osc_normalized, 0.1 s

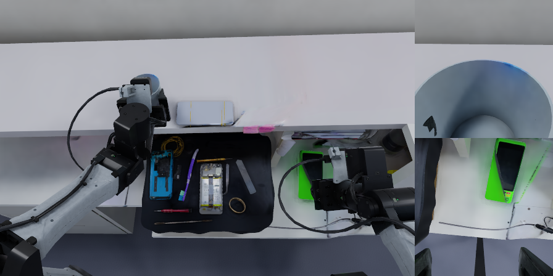R 235 -286 316, 40 5 -91, 10 -99 -1, 72. L 456 165 412, 97 4 -23, 4 -100 2, 71. Camera 13 -7 1014, 46 3 -89, 1 -100 -2

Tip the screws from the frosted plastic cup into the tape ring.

[0.000, 0.000, 0.000, 0.000, 0.000, 0.000, -0.47, 0.005, 0.003, -0.018, 0.000, -0.006, -0.006, -0.35]
